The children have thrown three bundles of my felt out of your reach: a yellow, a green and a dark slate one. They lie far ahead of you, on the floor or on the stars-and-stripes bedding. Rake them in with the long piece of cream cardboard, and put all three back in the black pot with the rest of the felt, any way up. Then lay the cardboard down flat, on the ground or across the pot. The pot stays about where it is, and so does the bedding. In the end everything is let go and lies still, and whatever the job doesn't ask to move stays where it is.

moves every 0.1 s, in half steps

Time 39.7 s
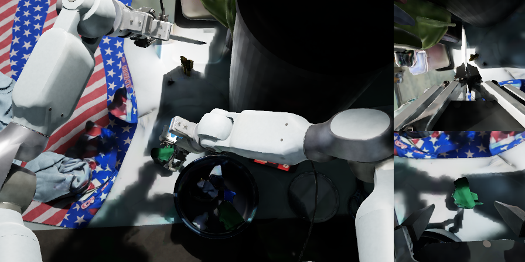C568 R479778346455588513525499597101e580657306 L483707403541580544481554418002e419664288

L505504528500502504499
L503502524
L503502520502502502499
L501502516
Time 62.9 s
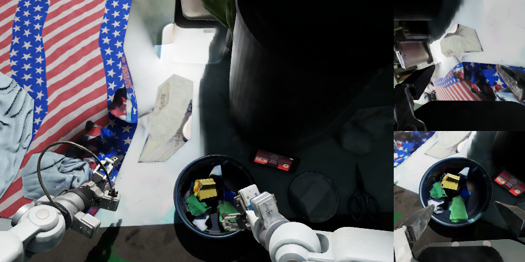C568 R530751302475585547588500547101e635663254 L449759326536567565468575442101e378657215

L496486496
L496492496
L498498498
hold
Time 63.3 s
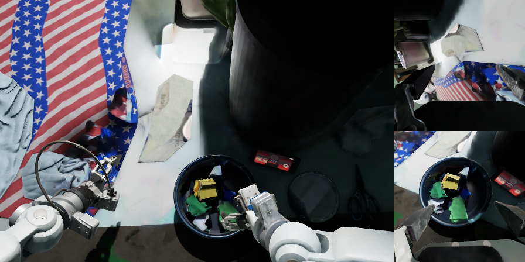C568 R530751302475585547588500547101e635663254 L448757325536567565467575442101e378656215

hold
hold
hold
hold
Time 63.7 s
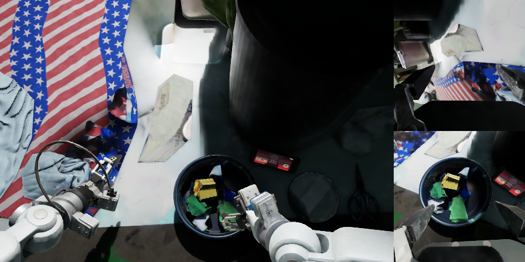C568 R530751302475585547588500547101e635663254 L448757325536567565467575442101e378656215

hold
hold
hold
hold
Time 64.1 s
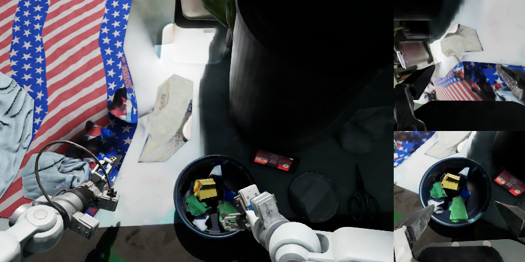C568 R530751302475585547588500547101e635663254 L448757325536567565468574442101e378656215

hold
hold
hold
hold
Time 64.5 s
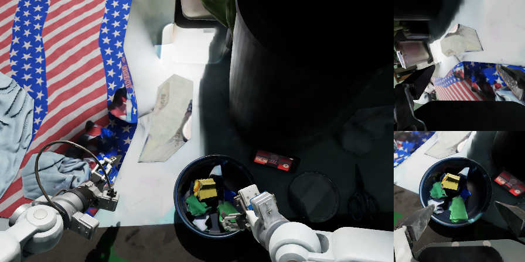C568 R530751302475585547588500547101e635663254 L448757325536567565468574442101e378656215

done
